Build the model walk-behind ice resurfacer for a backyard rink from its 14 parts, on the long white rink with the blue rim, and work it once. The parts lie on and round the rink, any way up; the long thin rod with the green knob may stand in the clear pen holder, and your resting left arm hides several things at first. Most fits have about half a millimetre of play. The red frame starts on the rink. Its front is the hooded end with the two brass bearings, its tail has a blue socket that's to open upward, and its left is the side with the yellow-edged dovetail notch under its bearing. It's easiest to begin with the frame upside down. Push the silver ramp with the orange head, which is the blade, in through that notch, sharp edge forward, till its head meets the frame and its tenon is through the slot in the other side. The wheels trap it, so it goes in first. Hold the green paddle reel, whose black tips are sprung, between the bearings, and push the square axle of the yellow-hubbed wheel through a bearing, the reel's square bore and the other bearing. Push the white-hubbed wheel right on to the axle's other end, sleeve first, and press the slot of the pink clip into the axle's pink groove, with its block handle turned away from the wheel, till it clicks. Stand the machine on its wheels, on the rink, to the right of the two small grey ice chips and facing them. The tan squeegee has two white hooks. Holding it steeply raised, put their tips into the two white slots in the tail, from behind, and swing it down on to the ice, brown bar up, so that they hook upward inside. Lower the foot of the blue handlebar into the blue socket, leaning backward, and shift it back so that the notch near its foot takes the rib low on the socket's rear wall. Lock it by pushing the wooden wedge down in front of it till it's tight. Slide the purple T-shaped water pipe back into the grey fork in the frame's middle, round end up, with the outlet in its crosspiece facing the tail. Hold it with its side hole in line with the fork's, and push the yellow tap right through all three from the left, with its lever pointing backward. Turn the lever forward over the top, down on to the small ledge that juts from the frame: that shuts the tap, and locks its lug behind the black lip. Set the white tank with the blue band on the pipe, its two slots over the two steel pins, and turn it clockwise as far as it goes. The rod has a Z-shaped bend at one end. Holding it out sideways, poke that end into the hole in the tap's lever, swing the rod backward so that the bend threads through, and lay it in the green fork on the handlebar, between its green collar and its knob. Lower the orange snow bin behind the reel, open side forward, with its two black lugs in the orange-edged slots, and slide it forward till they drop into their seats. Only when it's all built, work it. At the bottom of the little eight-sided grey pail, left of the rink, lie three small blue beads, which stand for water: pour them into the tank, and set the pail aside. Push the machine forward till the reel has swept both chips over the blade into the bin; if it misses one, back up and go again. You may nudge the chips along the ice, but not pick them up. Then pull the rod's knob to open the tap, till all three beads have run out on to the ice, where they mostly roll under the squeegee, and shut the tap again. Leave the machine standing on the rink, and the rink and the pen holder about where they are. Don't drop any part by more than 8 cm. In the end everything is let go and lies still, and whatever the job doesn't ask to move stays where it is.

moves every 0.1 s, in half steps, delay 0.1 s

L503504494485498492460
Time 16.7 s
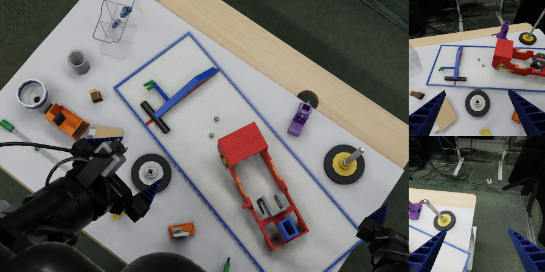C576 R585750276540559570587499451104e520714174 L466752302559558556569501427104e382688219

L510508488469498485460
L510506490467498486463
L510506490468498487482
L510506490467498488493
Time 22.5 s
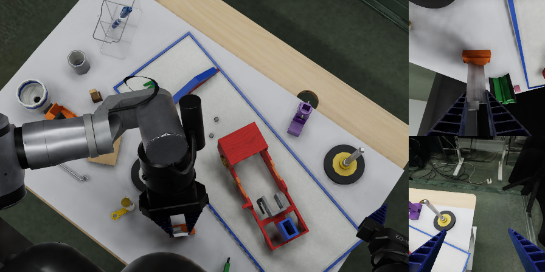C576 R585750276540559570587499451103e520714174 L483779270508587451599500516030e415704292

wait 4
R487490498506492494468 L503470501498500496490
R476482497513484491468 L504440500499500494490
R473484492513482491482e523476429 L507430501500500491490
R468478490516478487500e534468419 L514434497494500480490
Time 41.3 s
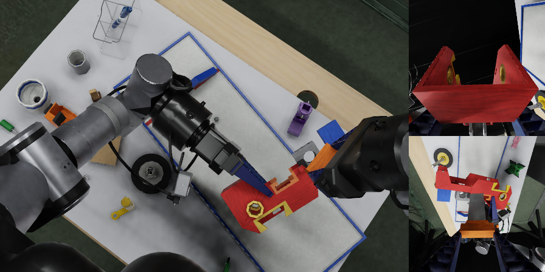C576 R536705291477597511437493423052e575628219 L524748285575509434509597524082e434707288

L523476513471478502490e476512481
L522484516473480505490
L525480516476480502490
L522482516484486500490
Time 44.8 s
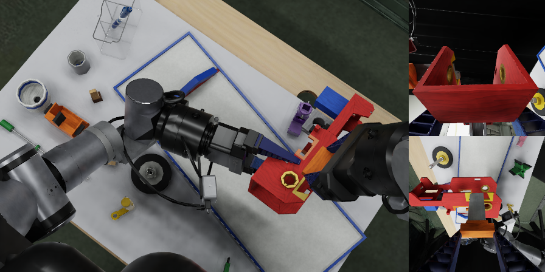C576 R536713292476596513436495423052e575630219 L534743295591495460500599489082e429711282

R507544483492498498490 L504478495499502494490
R511542478492500498490 L505472497499502494490
R514552475492502498490 L505476497499502494490
R513552473492500498490 L505474497501504493490
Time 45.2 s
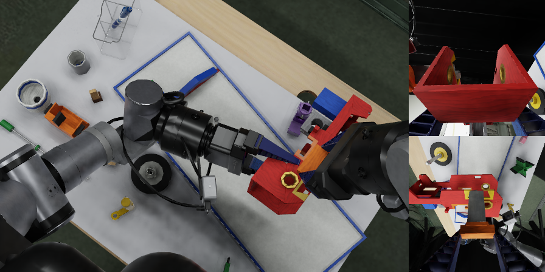C576 R535715293475596514437494422052e575632220 L534745294591497460498599488083e429711281

R500500500500500500490 L506472499500502491490
R500500500500500500490 L505474497501502493490
R501496502 L504488500
R502496499 L504490498
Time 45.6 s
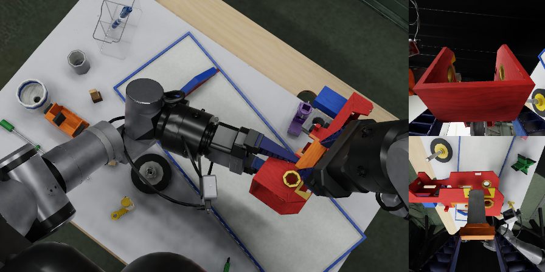C576 R534714294474595515437495422052e575631220 L534742294591494459501599488083e429711281

L503492496
L501494497
R501504497 L501496497
R503504496 L502496499
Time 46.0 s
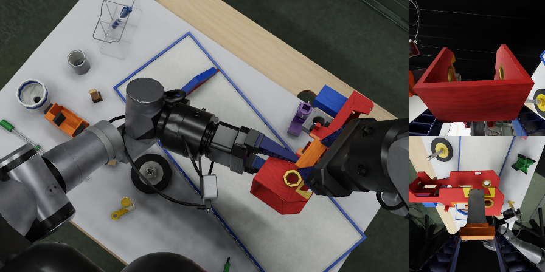C576 R534713294474595516437496422052e575631220 L535741294591494459502599488083e429711282

R503504496 L502496499
R504510495 L502496499
R505516493
R505518493497500499490
R506522490496498500490 L501496497
R508526489495498498490 L502496499
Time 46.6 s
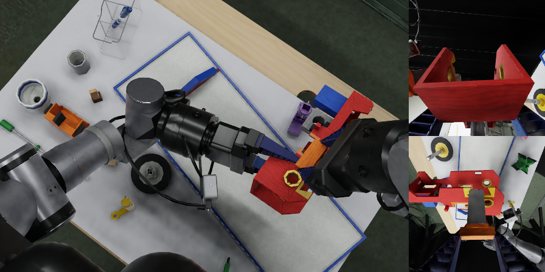C576 R534713294473595516438496422052e575631220 L535741294591494459501599489083e429711282

R509526486493500499490 L501494497
R510528485493500499490 L501492497
R500500500500500500490 L502490499
R500500500 L502488499
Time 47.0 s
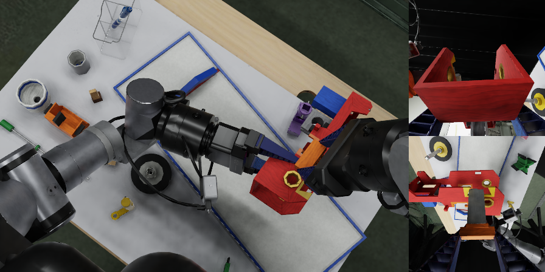C576 R534714294473595515438495422052e575632221 L534742294591495459500599489083e429711282

R502504499 L502488499
R503508496 L501494497
R503508496 L501494497
R508508494496498500490 L501494497
R512506489493498499490 L501494497
